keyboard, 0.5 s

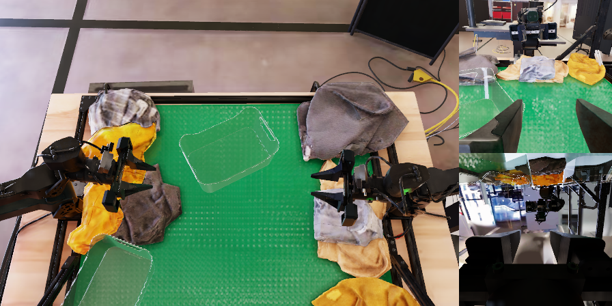R 209 838 299, -99 11 11, -12 -9 -99, 40. L -193 835 317, 99 8 -9, -9 -5 -99, 41. Camera 1032, 0 91 42, 100 0 0

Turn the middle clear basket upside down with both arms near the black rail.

R> a77 f7 w22 k7 e21 l15 x1 L> d49 f7 w99 i15 e20 j14 x1
